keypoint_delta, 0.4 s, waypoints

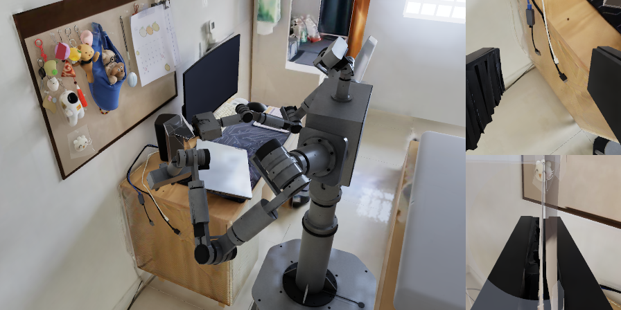R -220 819 1358, -95 7 -32, -32 -1 95, 3. L -248 888 1116, -32 76 56, 86 -1 51, 53. Camera 1098, 0 56 83, 100 0 0

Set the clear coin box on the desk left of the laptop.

R586506428500500499502500490 L491493468503514487498512476
